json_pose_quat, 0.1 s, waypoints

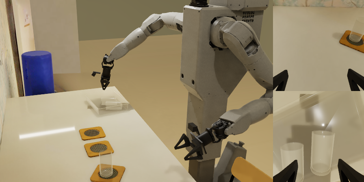R 441 -688 149, 18 -6 -98, -32 -95 0, 59. L 366 385 187, 93 -1 -38, -1 -100 0, 89. Base. Head -12 57. Camera 964 1439 912, -32 -88 -34, -94 34 0
{"right": {"position": [0.441, -0.688, 0.149], "rotation": [0.014, 0.982, -0.162, 0.092], "gripper": 0.059}, "left": {"position": [0.366, 0.385, 0.187], "rotation": [0.002, 0.830, -0.003, 0.558], "gripper": 0.089}, "base": [0.000, 0.000, 0.000], "head": [-0.204, 0.990]}

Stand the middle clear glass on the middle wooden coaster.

{"right": {"position": [0.423, -0.693, 0.143], "rotation": [0.009, 0.982, -0.182, 0.039], "gripper": 0.073}, "left": {"position": [0.366, 0.385, 0.188], "rotation": [0.003, 0.831, -0.001, 0.557]}, "base": [0.000, 0.000, 0.001], "head": [-0.204, 0.974]}
